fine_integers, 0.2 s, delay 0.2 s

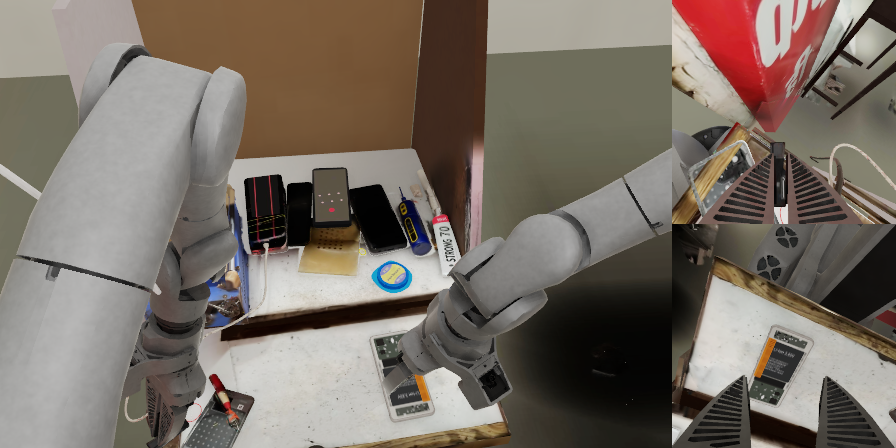R 388 -73 96, 27 16 -95, -51 86 0, 83. L 344 315 32, -21 27 -94, 79 62 0, 11. Camera -64 49 906, 69 -2 -73, -5 -100 -2
38804,-7325,9612,-7428,27339,1182,8312,34423,31538,3154,-12353,-25397,-2186,1116

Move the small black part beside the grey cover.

38823,-7325,9612,-7429,27346,1174,8424,34083,30940,3203,-11752,-25626,-2092,693
